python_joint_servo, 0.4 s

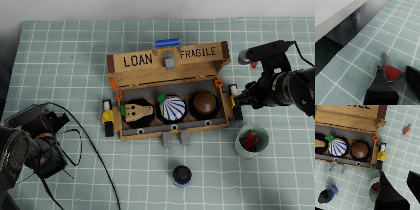R joints 22 76 -63 -1 57 -2, 298 -194 200, 40 13 -91, 32 -95 1, 36. L joints -14 110 -17 -45 -53 -2, 313 350 13, 71 42 -57, 50 -87 -1, 41. Camera 3 0 849, 38 3 -93, 0 -100 -3
right.servo_j([0.385, 1.320, -1.104, -0.021, 0.994, -0.042])
right.gripper.move(0.036)
left.servo_j([-0.253, 1.922, -0.296, -0.782, -0.932, -0.041])
left.gripper.move(0.041)

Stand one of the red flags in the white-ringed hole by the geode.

left.servo_j([-0.249, 1.921, -0.296, -0.774, -0.929, -0.056])
left.gripper.move(0.025)
